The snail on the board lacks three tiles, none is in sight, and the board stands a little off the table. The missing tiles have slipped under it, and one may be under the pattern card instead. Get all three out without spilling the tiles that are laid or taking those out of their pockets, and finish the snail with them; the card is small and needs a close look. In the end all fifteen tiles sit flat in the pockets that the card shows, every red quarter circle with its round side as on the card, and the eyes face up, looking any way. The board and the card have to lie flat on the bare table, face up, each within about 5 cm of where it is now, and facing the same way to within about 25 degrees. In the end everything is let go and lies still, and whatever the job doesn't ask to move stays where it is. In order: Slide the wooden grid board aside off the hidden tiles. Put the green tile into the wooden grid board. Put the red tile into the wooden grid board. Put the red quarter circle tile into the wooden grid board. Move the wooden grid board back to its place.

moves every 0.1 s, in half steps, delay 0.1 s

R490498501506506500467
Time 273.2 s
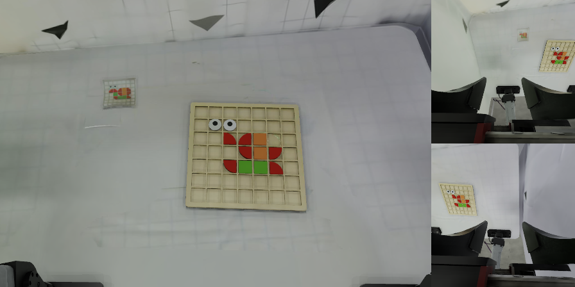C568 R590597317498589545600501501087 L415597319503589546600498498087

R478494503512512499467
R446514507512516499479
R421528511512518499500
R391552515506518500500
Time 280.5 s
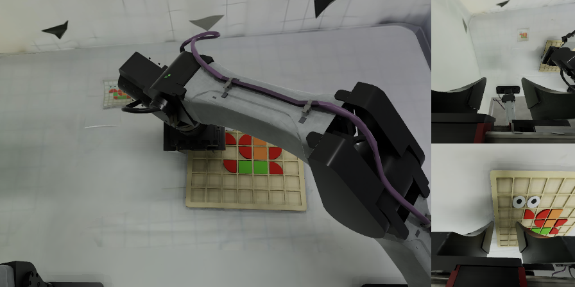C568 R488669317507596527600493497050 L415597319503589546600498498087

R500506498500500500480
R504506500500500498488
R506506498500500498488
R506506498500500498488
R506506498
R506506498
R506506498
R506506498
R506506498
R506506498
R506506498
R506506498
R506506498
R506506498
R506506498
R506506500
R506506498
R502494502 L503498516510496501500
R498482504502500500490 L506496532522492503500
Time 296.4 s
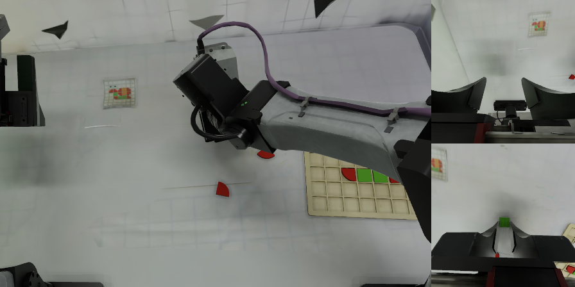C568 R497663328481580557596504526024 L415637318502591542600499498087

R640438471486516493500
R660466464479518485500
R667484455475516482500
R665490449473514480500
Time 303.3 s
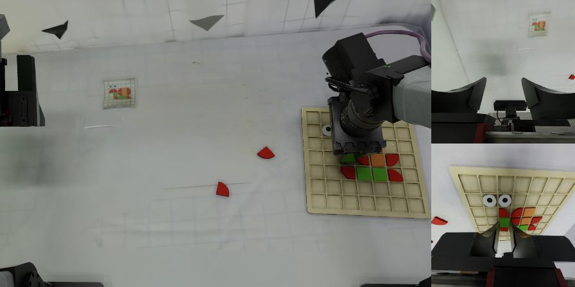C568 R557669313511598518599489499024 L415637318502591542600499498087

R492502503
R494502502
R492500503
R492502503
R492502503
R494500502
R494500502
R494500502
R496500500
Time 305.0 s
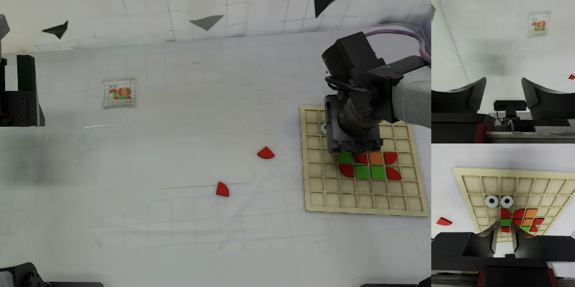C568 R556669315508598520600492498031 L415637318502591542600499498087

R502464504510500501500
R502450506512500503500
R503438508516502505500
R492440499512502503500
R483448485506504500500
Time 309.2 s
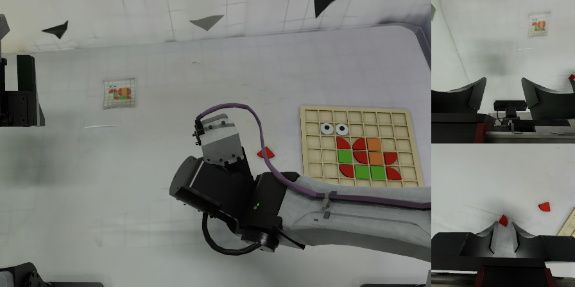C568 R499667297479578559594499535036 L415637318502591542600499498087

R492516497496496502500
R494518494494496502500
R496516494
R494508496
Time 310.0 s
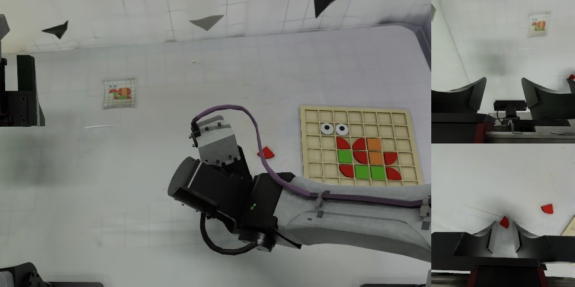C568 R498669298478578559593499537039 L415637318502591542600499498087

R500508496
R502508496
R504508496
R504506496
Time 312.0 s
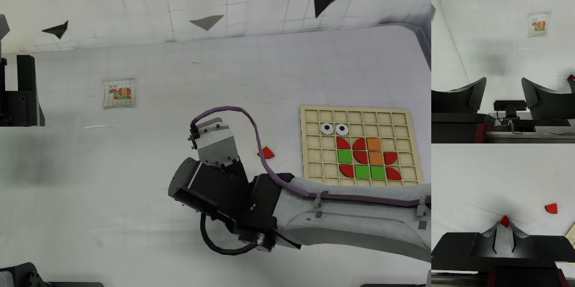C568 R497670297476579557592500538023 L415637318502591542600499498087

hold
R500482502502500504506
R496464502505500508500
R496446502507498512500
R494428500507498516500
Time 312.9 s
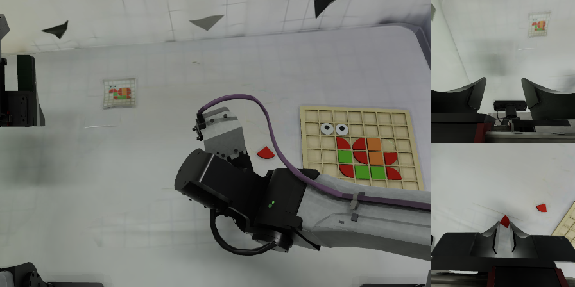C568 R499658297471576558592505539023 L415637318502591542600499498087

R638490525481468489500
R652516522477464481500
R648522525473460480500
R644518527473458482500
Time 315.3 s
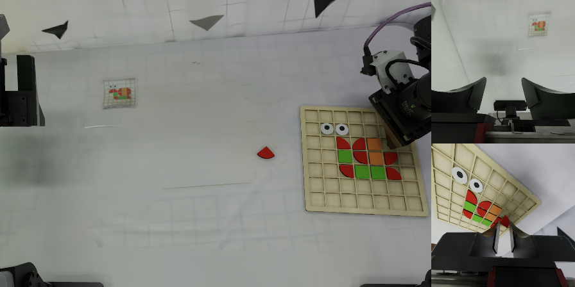C568 R578665318490599514586501552023 L415637318502590543600499498087

R494500502504496506500
R496498502
R498494504
R500494502
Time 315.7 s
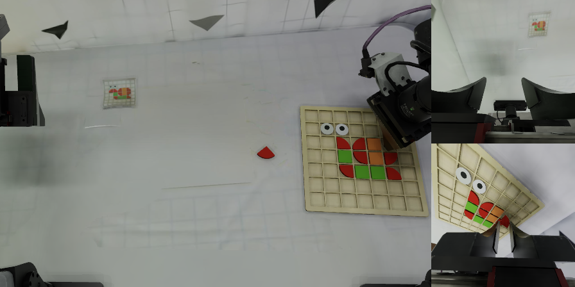C568 R577666318487598514584504553023 L415637318502590543600499498087

R500494502
R500494500
R500494500
R502494500
R500496500
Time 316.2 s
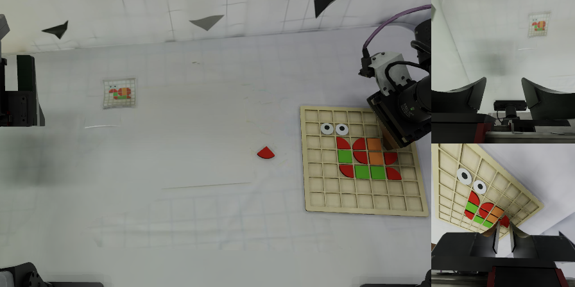C568 R577665318487598515584503554023 L415637318502590543600499498087

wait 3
R502504500498502498500
R504508500
R504514500496502496500
R504518500494502496500
R504520500494502496500
R502522500494502498500
R502522500494500498500
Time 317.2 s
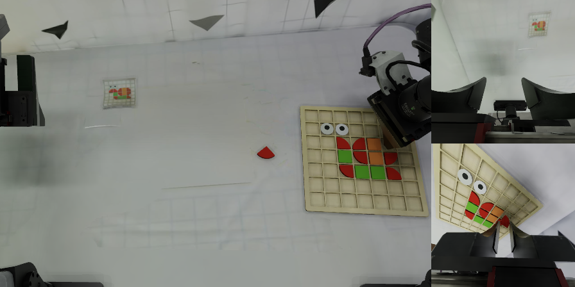C568 R577665319487598515584503554023 L415637318502590543600499498087

R502522498494500498500
R502520498492502499500
R504520496492502499500
R504520496492502499500
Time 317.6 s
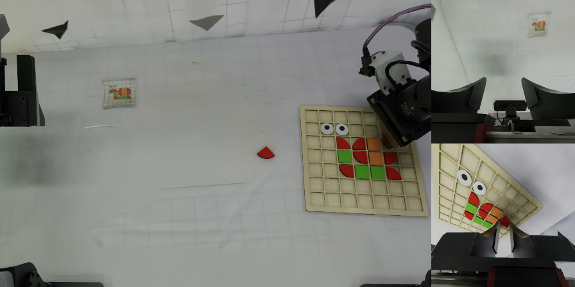C568 R577666319487598515584503554023 L415637318502590543600499498087

R504518498494502496500
R504514498
R502506502
hold
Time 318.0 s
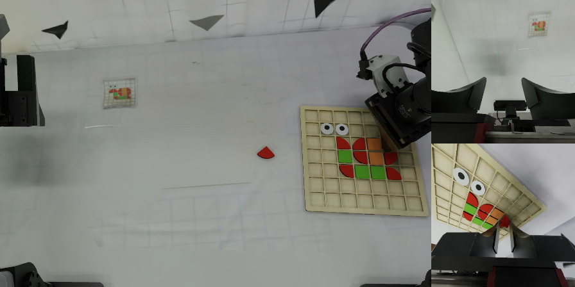C568 R577668318487598513584505554023 L415637318502590543600499498087

hold
R503502512504500498500
R501502520508500497500
R501500520508500497500
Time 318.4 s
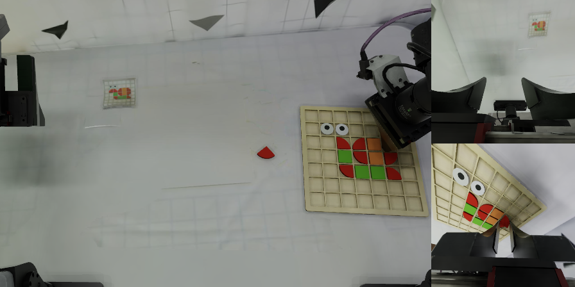C568 R577668318487598513585505553023 L415637318502590543600499498087

R501500522508500497500
R499500514
R499498512504500502500
R495498510504500504500
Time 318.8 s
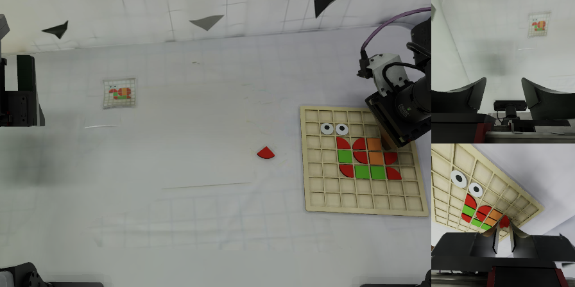C568 R578668319488598514585503553023 L415637318502590543600499498087

R488498507503500508500
R487498509503498508500
R489498509503498508500
R489498511504498506500
R489498513504498506500
R491498511504498506500
R491500511504500506500
R491500511504500506500
R491500511504498506500
R491500509502498506500
R490498505
R492498503
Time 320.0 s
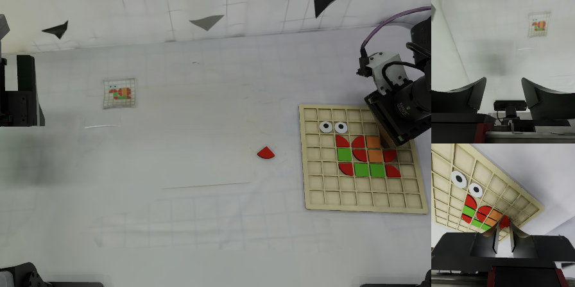C568 R577668320487598515585503553023 L415637318502590543600499498087

R494498502
hold
hold
hold
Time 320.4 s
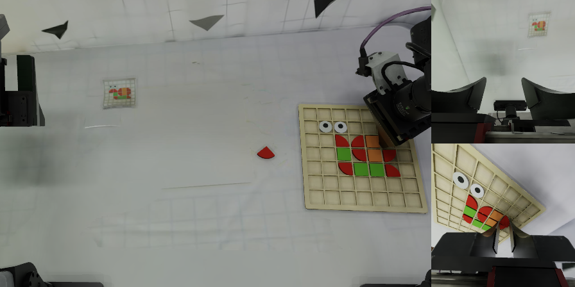C568 R577669320485598515585504553023 L415637318502590543600499498087

hold
hold
R502496500
R502496498
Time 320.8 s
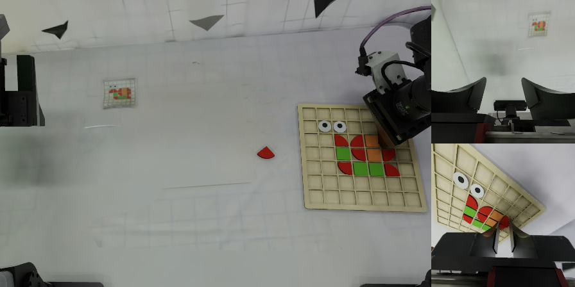C568 R576668321485598516585505553023 L415637318502590543600499498087

R502498498
R502498498
hold
R502498500500500498514
R502498500502500498506
R502496500
R504492500504500498500
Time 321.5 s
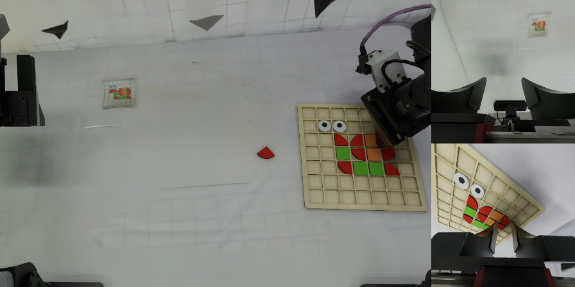C568 R576668321484597516585505553032 L415637318502590543600499498087

R504478502508500499500
R504466504512500499500
R502454504514502499500
R500446502516502499500
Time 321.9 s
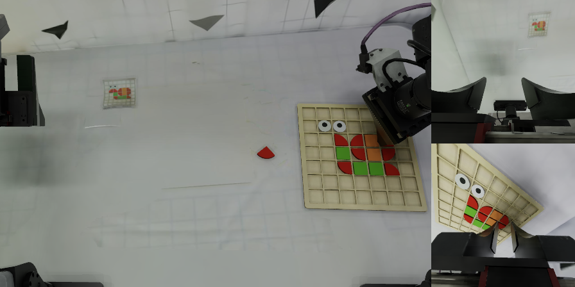C568 R576667322484597518585504553030 L415637318502590543600499498087

R478450497514496501500
R458454495510488505500
R407466492517468511500
R365476493523448519500
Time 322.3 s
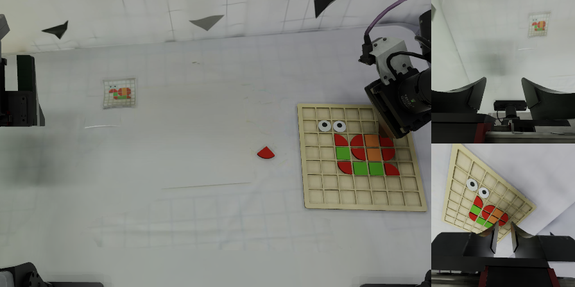C568 R573661323483595525583500556030 L415637318502590543600499498087

R333488483526434524500
R322504475524428529500
R322502475524424533500
R323492483526420536500
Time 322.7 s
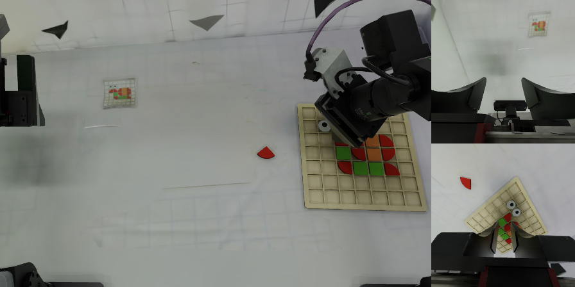C568 R548659320465590524559502581030 L415637318502590543600499498087

R341492486522422537500
R359500485518424537500
R393512489514442529500
R418516495512456525500
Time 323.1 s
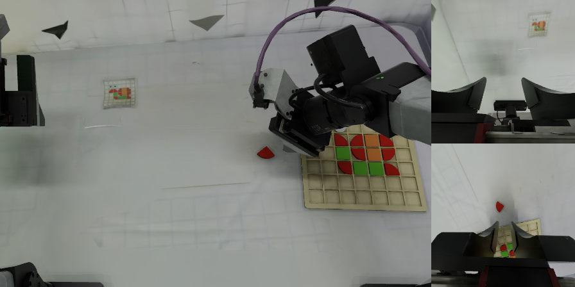C568 R526660316445582512525503597030 L415637318502590543600499498087

R448518501509474515500
R468522504507486510500
R480518503507492508500
R484518499504494506500
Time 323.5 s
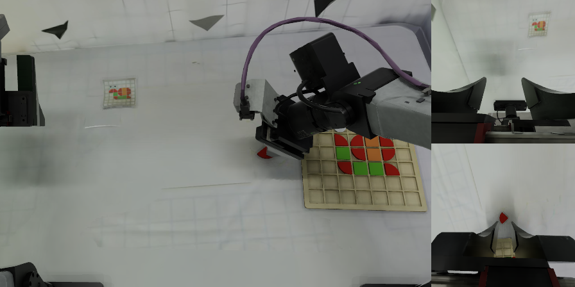C568 R520664316439579507514502599030 L415637318502590543600499498087

R490520493502494504500
R493524486500494502500
R495520484498494502500
R495520482498494502500
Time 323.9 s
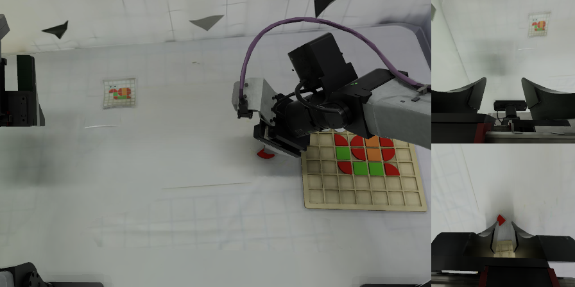C568 R519665317438578508514501599030 L415637318502590543600499498087

R495518482498494502500
R495516484498494502500
R497516482498494502500
R495516482498494502500
R497514486
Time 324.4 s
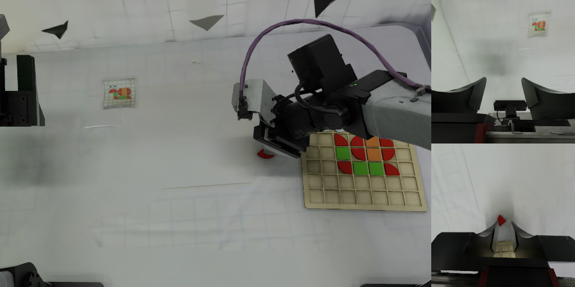C568 R519666316438578507513501599030 L415637318502590543600499498087

R495508492
hold
hold
hold
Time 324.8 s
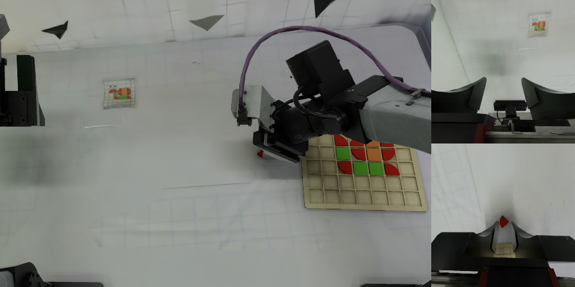C568 R519667315437578506511502599030 L415637318502590543600499498087

hold
hold
R502504498498500498509
R500510498498498498509
R500514498496498498507
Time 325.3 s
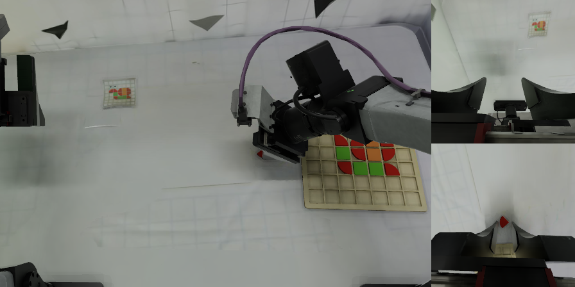C568 R519667315437578506511502599035 L415637318502590543600499498087

R500518498
R500514500
R500508502
R500504502
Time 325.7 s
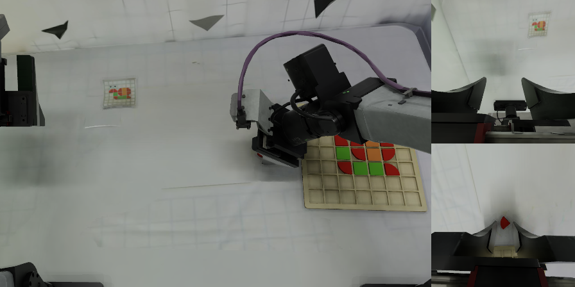C568 R519670315438578504510503599038 L415637318502590543600499498087

R500504502
R502504502
R502504500
R502504500
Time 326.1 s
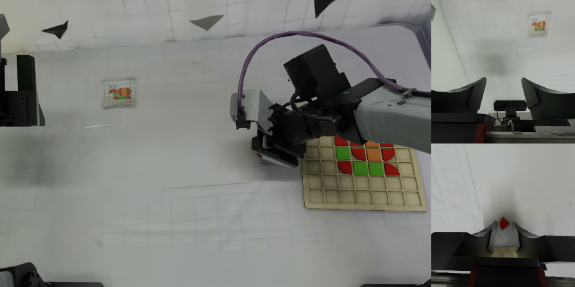C568 R518670315437578504510503599038 L415637318502590543600499498087

R502504500
R502504500
R504504500
R504504500
R504504500
R504504500
R504504498
R502502498
R502504498498502498475
R502504498498502498474
R504502498496502498483
R506502496496502496491
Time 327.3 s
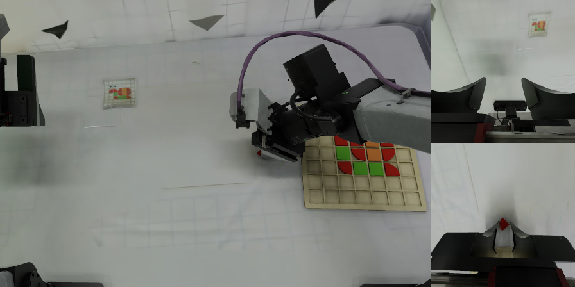C568 R518670316437577505510502600023 L415637318502590543600499498087

R504502494496502496491
R504502494496502496491
R504502494496502496490
R506502494496502496490
R506502496
R504502494496502496490
R504502494496502496490
R506502494496502496490
R506502496496502496490
R504502496496502496490
R504502494496502496490
R504502496496502496490
R506502496496502496490
R506502496496502496490
R506502494496502496490
R504484496500502500505
R502466500504502502500
R502456500504502504500
R502444500506504504500
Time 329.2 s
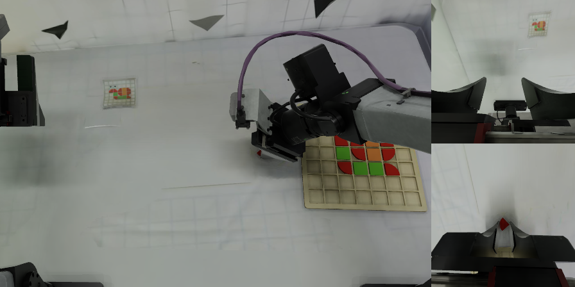C568 R518670316437577505510502600023 L415637318502590543600499498087

R504440502506508502500
R504438506506514502500
R515436515504534498500
R523432523504554494500
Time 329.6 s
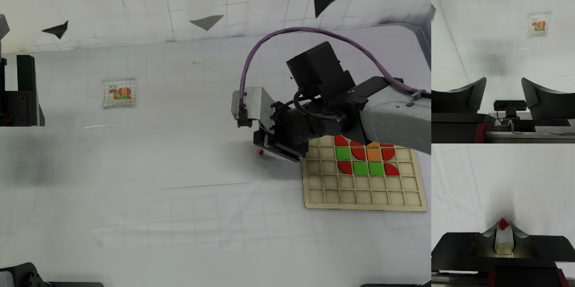C568 R519666315437578506512502599023 L415637318502590543600499498087

R538440526501580490500
R550452523499598486500
R557470520493608484500
R558474526493614486500
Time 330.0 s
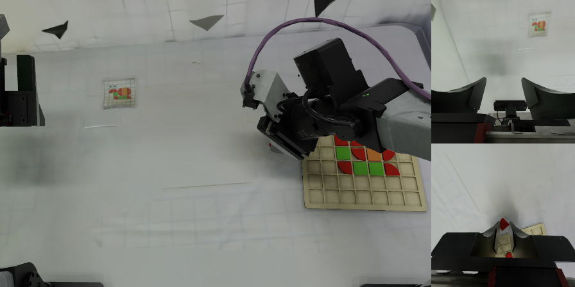C568 R524662316447582523544503590023 L415637318502590543600499498087

R560470534493616490500
R562462534495616492500
R560454534496616496500
R559446538496618498500
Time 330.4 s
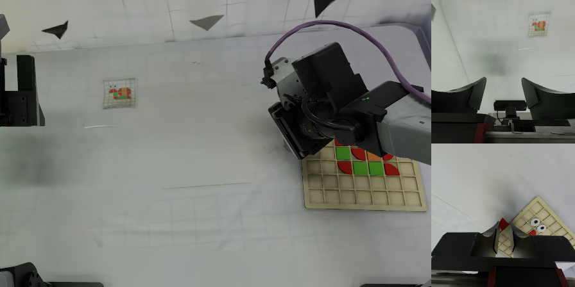C568 R532664318470589536582504557023 L415637318502590543600499498087

R555444543496618502500
R557452538492618503500
R562468528486618503500
R561476518482618503500
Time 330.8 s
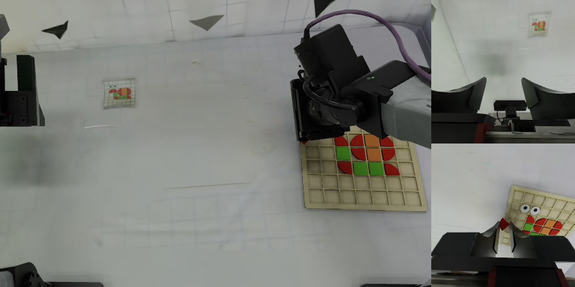C568 R537660322490591540599507509023 L415637318502590543600499498087

R559480512480616505500
R557480508480614505500
R556484500482600503500
R556490492482586499500
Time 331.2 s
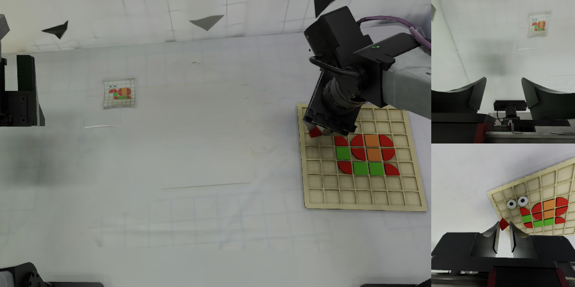C568 R544661324505596528590508457023 L415637318502590543600499498087

R548494491488562497500
R536496496494544494500
R524498502500524496500
R518502505502514494500
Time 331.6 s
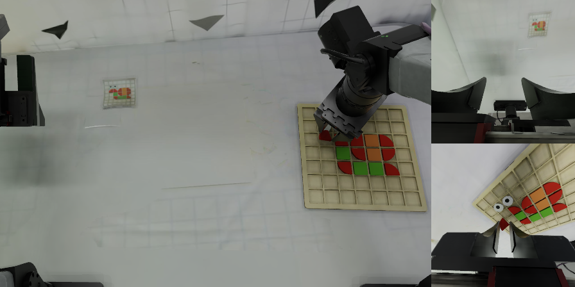C568 R549663322510598517574504433023 L415637318502590543600499498087

R518504503502510494500
R516506503502508494500
R516504503504508494500
R516502503504508494500
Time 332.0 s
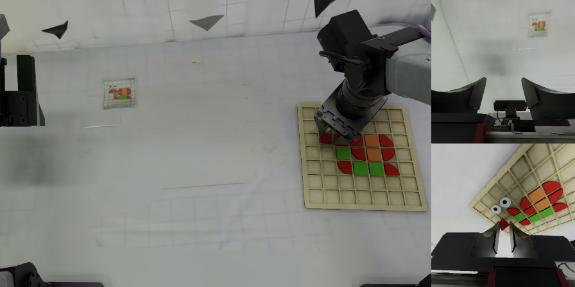C568 R549665321511598515573502432023 L415637318502590543600499498087

R514496505506508496500
R514494507506508496500
R513490509506506496500
R513490509506506496500
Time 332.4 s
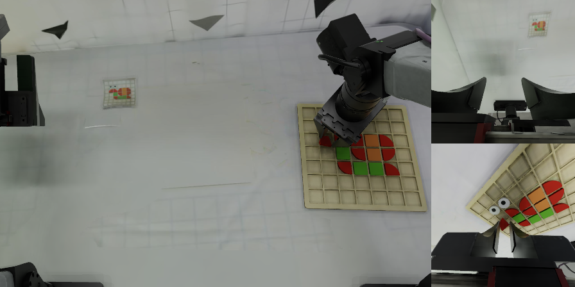C568 R550667321512598514573501431023 L415637318502590543600499498087

R513490509506506496500
R513490509506506496500
R513490509506506496500
R510490507506506496500
R508490505506504496500
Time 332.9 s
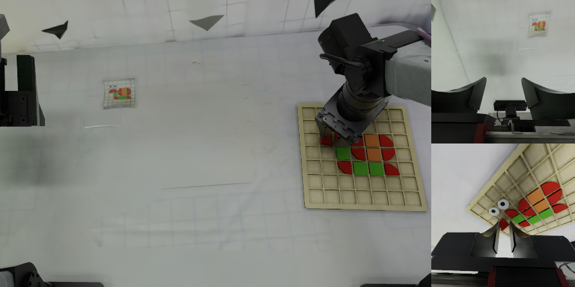C568 R551667321513598514571501430023 L415637318502590543600499498087

R504490504
R502490504
R500490502
R498490502
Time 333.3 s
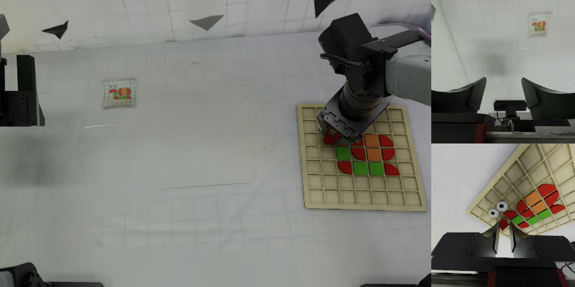C568 R552667322515598515570501429023 L415637318502590543600499498087

R498492500
R498494500
hold
hold
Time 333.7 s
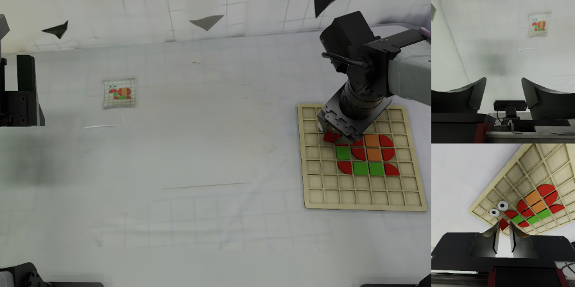C568 R552665322514598517570502429023 L415637318502590543600499498087

hold
R498504500
R498510502
R498514502496498498500
R500520502
R500522502
R500524502
R500524502
R500524500494498498500
R500524500494498496500
R500524500494498496500
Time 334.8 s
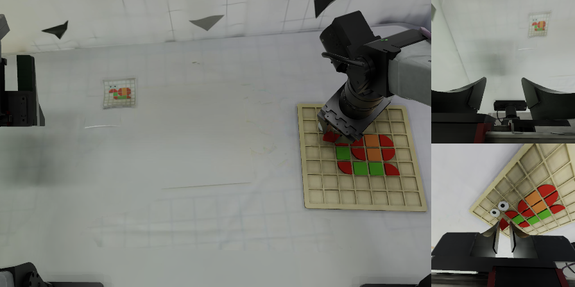C568 R552666322514598517570502429023 L415637318502590543600499498087

R500520500
R498508504
R496500506
R498500504
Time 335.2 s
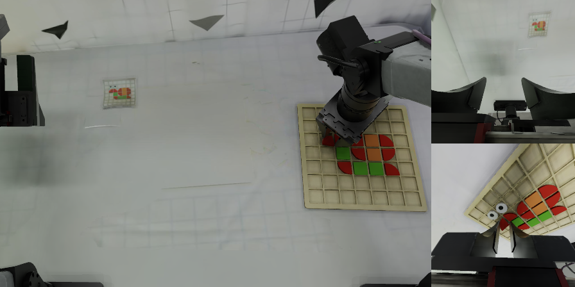C568 R552668322516598514570499429023 L415637318502590543600499498087

R498500504
R500500504
R500500504
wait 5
R499500510504500500500
R499498520510500499500
R499498520510500499500
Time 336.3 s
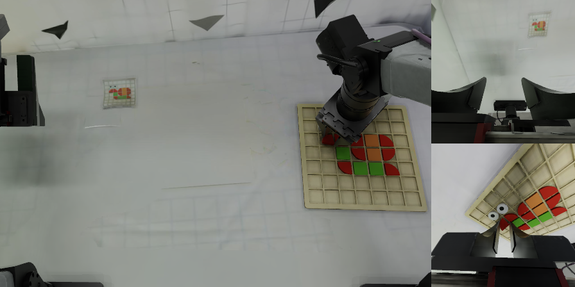C568 R552669322516598515571499429023 L415637318502590543600499498087

R499498516508502499500
R501498508
R500498506
R506498504502500498500
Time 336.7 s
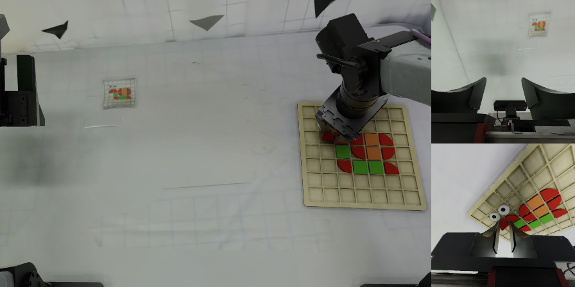C568 R552669324517597517571500429023 L415637318502590543600499498087

R510498499502500494500
R510498499
R510498497
R508498499
R506498500
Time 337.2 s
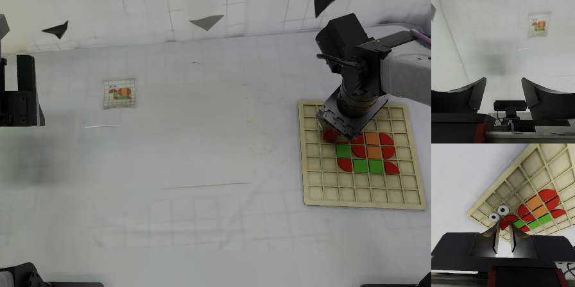C568 R553669324518597518570500429023 L415637318502590543600499498087

R504500498
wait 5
R500500498500500500514
R498500500500500500506
R496496500502500502500
